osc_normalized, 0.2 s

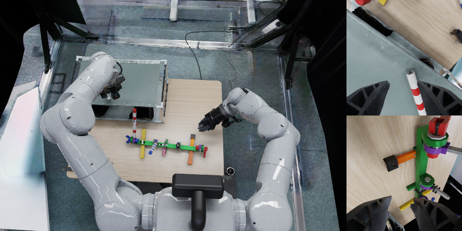R 422 -53 107, -29 65 -70, -85 15 50, 31. L 503 367 262, 8 13 -99, -59 80 5, 37. Camera -23 53 1304, 38 2 -92, 5 -100 0

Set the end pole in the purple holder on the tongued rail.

[0.000, 0.000, 0.000, 0.000, 0.000, 0.000, 0.19, 0.045, 0.097, 0.003, 0.022, -0.049, 0.141, 0.06]
